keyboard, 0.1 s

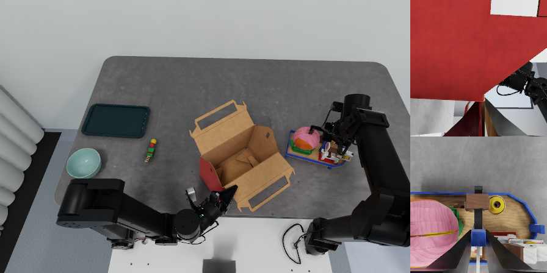R 422 723 444, 15 91 40, 95 -2 -32, 12. L 80 705 256, 74 1 68, -1 -100 2, 2. Camera 872, -1 85 53, 100 1 0

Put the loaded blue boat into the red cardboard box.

R> x12 L> d1 s2 e1 x2
